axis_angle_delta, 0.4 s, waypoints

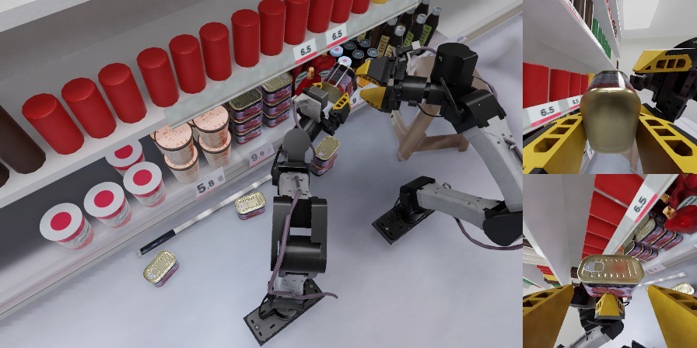R 247 -161 477, 84 50 -22, 1 -41 -91, 93. L 279 -105 454, 24 -89 38, -97 -22 9, 51. Camera -108 379 1060, 43 -30 -86, -57 -82 0

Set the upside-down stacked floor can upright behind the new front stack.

right position: 0.5 0.6 1.4; rotation: -0.11 -0.93 0.36 1.6; gripper: 9.4
left position: -0.1 0.1 0.3; rotation: -0.67 -0.74 0.07 0.3; gripper: 3.8
